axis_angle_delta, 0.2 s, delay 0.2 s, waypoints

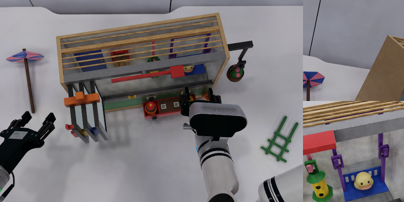R 400 -104 127, 82 4 -57, -2 -100 -9, 48. L 330 238 190, 81 -31 -50, -16 -93 33, 53. Camera 156 4 868, 30 0 -96, -1 -100 0

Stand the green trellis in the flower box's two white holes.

right position: -2.6 -6.2 -1.6; rotation: 0.04 0.34 -0.94 7.6; gripper: 4.9
left position: -0.1 0.0 0.0; gripper: 5.4
